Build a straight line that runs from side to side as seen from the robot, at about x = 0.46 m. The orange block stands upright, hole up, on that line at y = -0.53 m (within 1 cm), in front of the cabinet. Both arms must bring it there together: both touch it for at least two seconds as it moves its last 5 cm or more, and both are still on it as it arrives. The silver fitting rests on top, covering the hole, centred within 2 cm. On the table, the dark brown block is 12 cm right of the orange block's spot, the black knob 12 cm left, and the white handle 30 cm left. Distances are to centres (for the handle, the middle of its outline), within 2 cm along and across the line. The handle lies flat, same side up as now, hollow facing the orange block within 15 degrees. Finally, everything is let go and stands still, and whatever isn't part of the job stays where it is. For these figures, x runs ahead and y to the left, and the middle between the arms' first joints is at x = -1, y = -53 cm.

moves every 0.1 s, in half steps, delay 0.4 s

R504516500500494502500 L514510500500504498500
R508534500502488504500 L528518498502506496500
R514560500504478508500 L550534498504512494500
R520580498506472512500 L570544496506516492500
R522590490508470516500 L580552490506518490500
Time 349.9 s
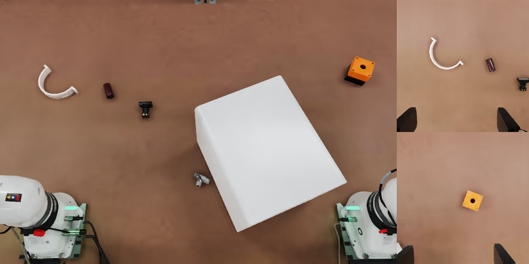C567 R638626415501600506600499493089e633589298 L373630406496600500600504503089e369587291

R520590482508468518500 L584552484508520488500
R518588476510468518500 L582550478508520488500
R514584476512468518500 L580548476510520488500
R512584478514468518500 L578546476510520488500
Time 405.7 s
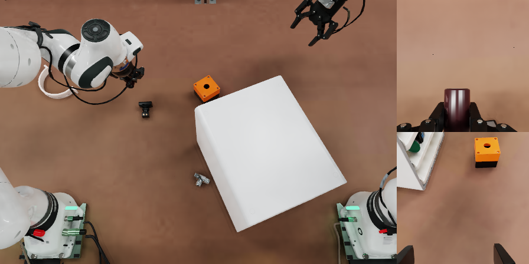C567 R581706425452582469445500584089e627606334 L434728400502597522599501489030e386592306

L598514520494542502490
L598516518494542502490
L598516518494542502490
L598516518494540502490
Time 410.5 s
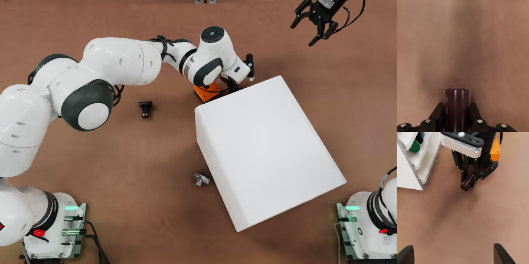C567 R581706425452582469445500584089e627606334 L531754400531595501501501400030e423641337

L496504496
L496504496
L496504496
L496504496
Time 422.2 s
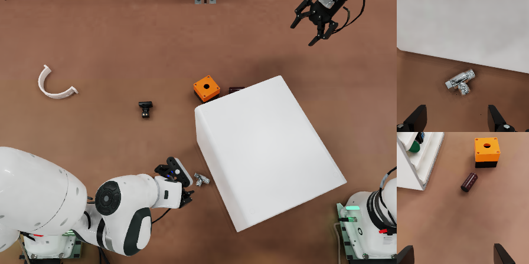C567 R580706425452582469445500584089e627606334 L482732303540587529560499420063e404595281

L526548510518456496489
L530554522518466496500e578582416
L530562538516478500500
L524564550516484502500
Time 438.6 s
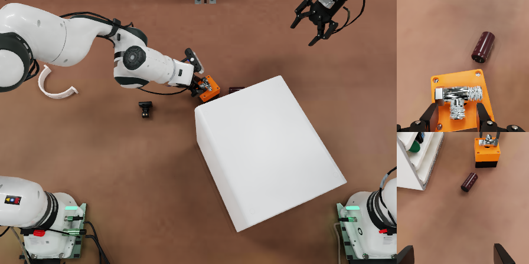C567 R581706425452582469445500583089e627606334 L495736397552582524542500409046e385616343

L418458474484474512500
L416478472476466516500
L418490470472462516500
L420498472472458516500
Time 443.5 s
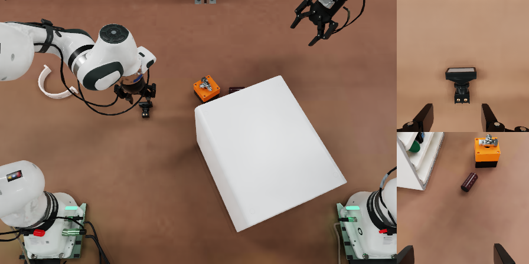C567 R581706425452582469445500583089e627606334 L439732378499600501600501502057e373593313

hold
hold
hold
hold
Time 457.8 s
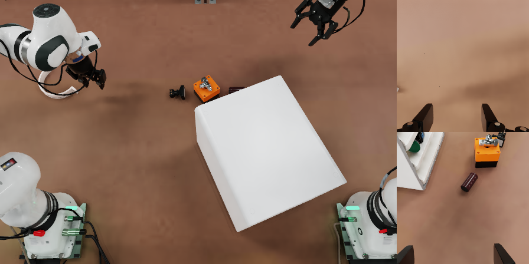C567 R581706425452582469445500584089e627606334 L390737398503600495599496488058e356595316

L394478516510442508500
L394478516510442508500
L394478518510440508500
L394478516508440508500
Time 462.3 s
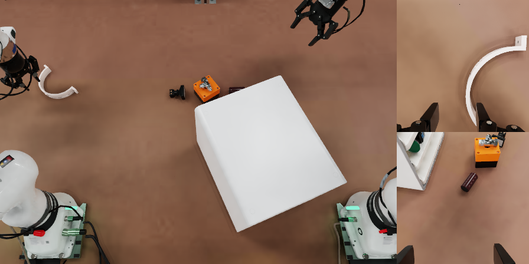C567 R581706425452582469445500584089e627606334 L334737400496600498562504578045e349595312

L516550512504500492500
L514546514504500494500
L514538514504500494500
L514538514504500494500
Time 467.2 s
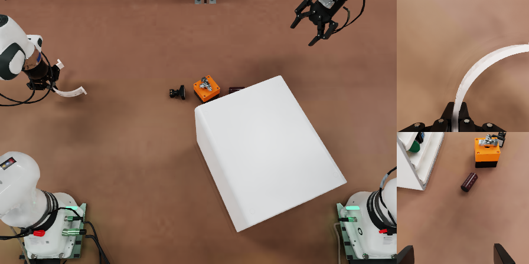C567 R581706425452582469445500584089e627606334 L353745400498600499575502566008e349597317

L592492502502536498492
L592494502502536498492
L592494502502538498492
L592494502502538498492e526500512
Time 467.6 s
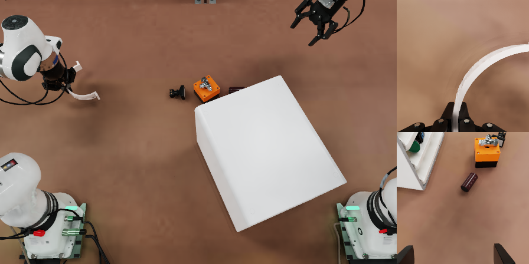C567 R581706425452582469445500584089e627606334 L370745399499600499585501552008e352597318

L592496502502538498492e524502514
L594496504500538498492
L594496506500536498492
L592496508500536498492
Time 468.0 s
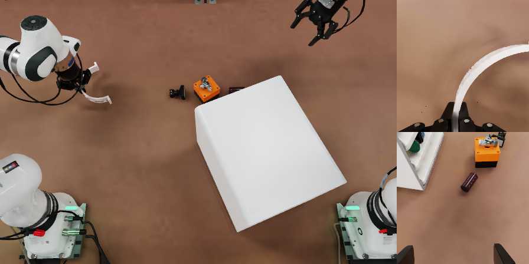C567 R581706425452582469445500584089e627606334 L382744398499600499592501540008e356597319

L594496512500536498492
L592498514500536496492
L592500516498534496492
L570502518496526494492
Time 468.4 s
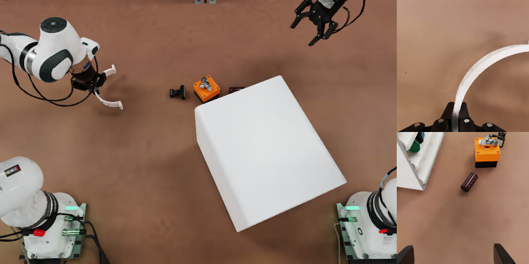C567 R581706425452582469445500584089e627606334 L395744396498600500597502525008e360597320

L564514520496524494492
L558524522496522492492
L550526520494518492492
L542534520494512490492
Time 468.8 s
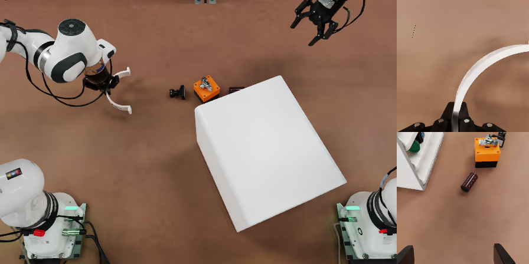C567 R581706425452582469445500584089e627606334 L406743395496600502599503512008e363597321

L532538522494508492492
L526540524496506492492
L526534524496504492492
L526532522496502492492
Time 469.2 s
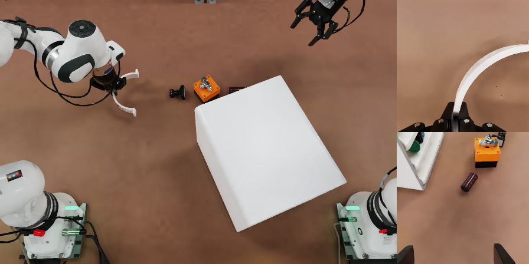C567 R581706425452582469445500584089e627606334 L411744395496600502600504504008e364598324

L526530522498500492492
L526530522498500492492
L526530522500500492492
L526530524500500492492
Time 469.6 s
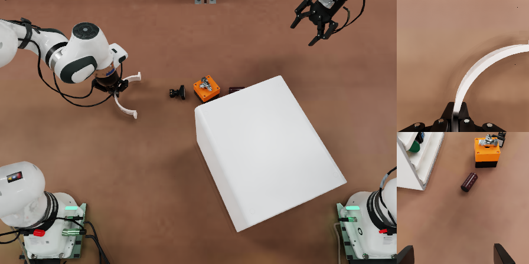C567 R581706425452582469445500584089e627606334 L411748395496600500600504501008e363600327

L526526524500500490492
L526522522498500490493
L526518522498500490492
L524516522498500492493e494520528
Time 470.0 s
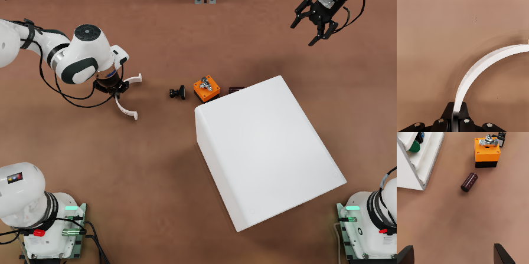C567 R581706425452582469445500584089e627606334 L411750395496600501600504501008e363601328

L524514522500500492492e496520526
L524514522500500492493
L522514516498500492493
L518512510496500494492
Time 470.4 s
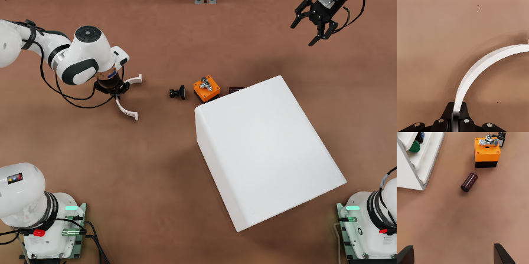C567 R581706425452582469445500584089e627606334 L411751395496600501600504501008e363602330

L510510504
L504506500
L498500498500502500528
L496496498500502502529
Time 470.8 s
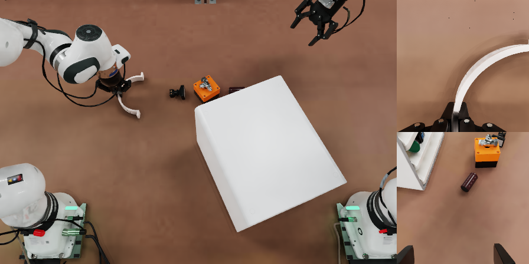C567 R581706425452582469445500584089e627606334 L414752397499600501600501502008e363604331

L494492498502502502529
L494492498502502502517
L494492498
L494492498
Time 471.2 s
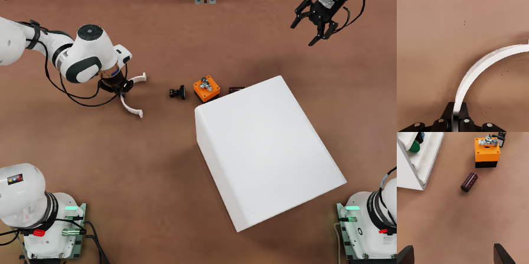C567 R581706425452582469445500584089e627606334 L415753398501600499600499502026e362605334

L494492498
L494492498
L494494496
L496496494
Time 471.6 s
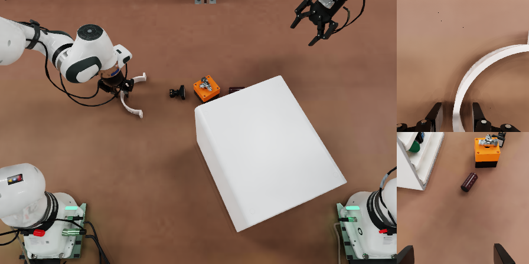C567 R581706425452582469445500584089e627606334 L415753398501600499600499501037e362605334

L496498492
L498500492
L498502492
L500502496
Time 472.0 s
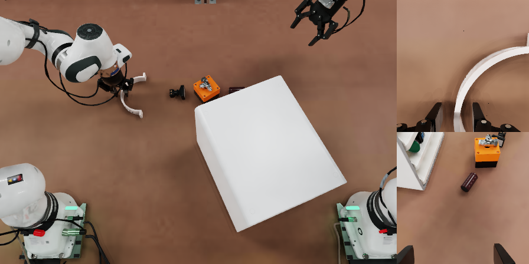C567 R581706425452582469445500584089e627606334 L415752398500600500600500501037e362605333

hold
hold
hold
hold
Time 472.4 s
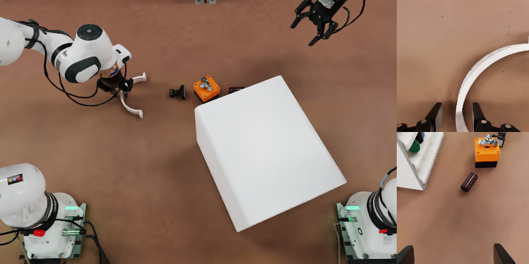C567 R581706425452582469445500584089e627606334 L414752397499600500600501501037e362604332

L502482502
L502466502
L500438500
L496418498
L480404494498502502510
L468402490498502502510
L458404488498502504520
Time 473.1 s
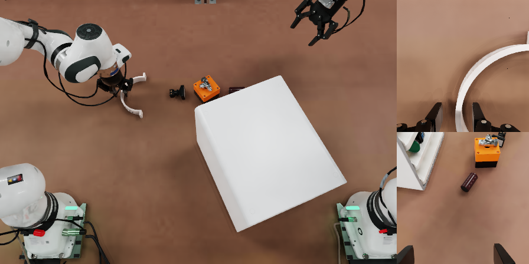C567 R581706425452582469445500584089e627606334 L416748398501600501600499502037e363602329

L454406488498502504511
L452410488498502504521
L454410490498502504512
L454410490498502504522
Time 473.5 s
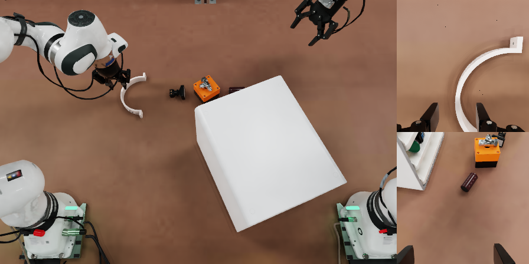C567 R581706425452582469445500584089e627606334 L414736399502600501600498502047e365597320

L456408492500502504512
L460414492500502506518
L464420494500502506508
L472438494500502504511
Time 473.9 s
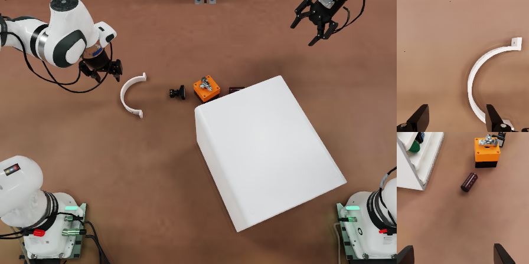C567 R581706425452582469445500584089e627606334 L408722398502600500600498502073e372591306

L480452496
L486470498
L494484498
L500492498
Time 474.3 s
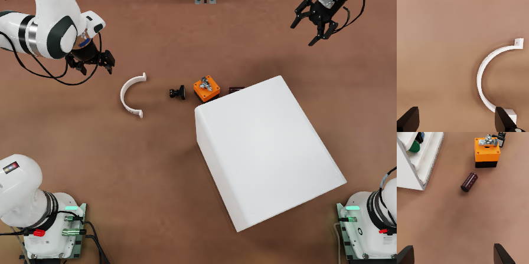C567 R581706425452582469445500584089e627606334 L404713398500600501600500502086e379589296

L502494496494502498500
L502494496494502498500
L502494498494502498500
L502494502
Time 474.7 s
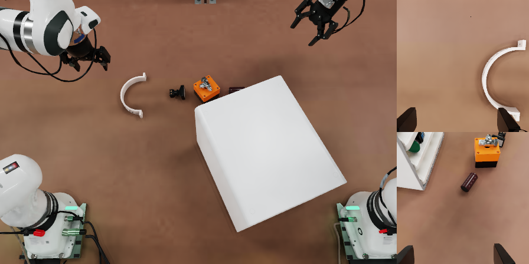C567 R581706425452582469445500584089e627606334 L402710398499600502600501502090e382589292

L504492504
L504492506
L504496506
L504498504
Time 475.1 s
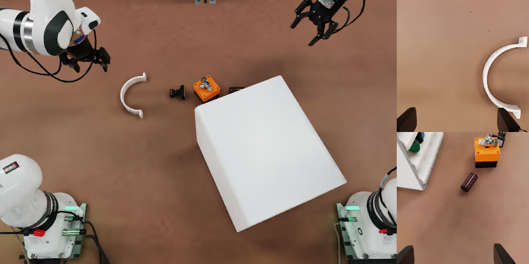C567 R580706425452582469445500584089e627606334 L402710397498600501600502501090e382589292

L504502502
L504504500
L504504500
L504504500
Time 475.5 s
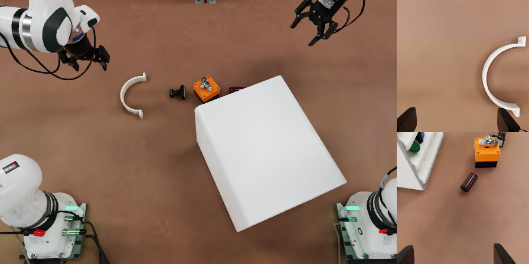C567 R580706425452582469445500584089e627606334 L401708397499600500600501501090e382589292

L504504500
L504504500
L504504500
L502504502
hold
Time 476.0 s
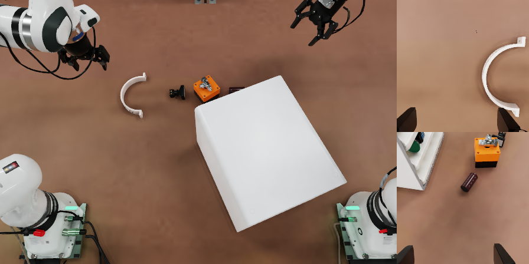C567 R580706425452582469445500584089e627606334 L402708397499600500600501501090e382589292

hold
hold
hold
hold
hold
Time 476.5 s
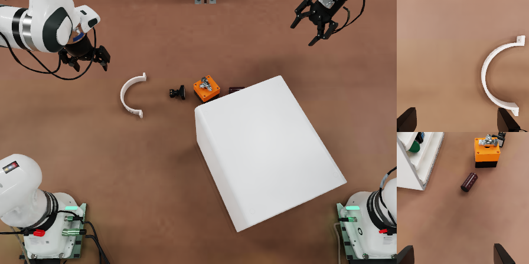C567 R580706425452582469445500584089e627606334 L402709397500600499600500501090e382589293

hold
hold
hold
hold
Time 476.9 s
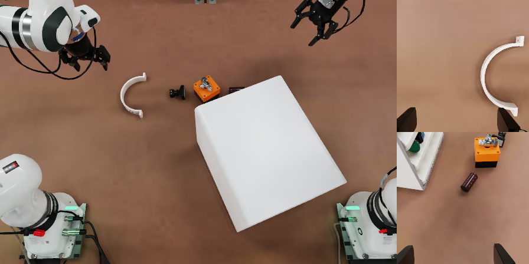C567 R580706425452582469445500584089e627606334 L402709397500600499600500501090e382589293

hold
hold
hold
hold
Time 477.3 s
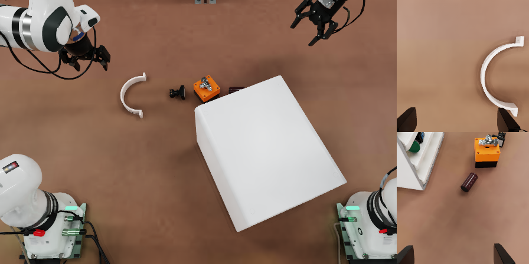C567 R580706425452582469445500584089e627606334 L402709397500600499600500501090e382589293

hold
hold
hold
hold
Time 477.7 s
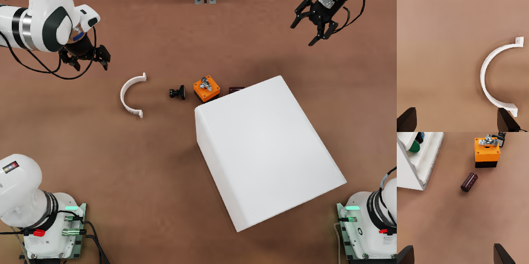C567 R580706425452582469445500584089e627606334 L402709397500600500600500501090e382589293

done
